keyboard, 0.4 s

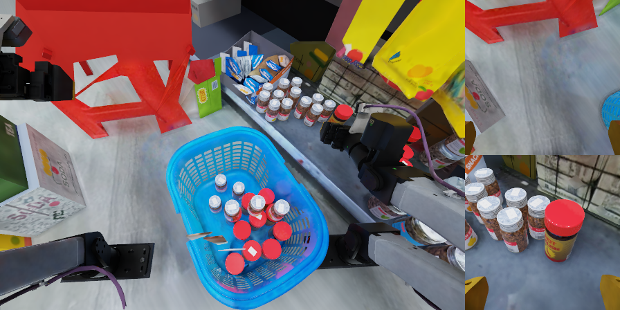R 337 440 344, 17 45 88, 98 -1 -18, 79. L -355 259 275, -2 88 47, 100 1 3, 93. Camera 694, 2 87 49, 100 -2 0

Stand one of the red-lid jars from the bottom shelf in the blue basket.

R> d8 f29 w19 k4
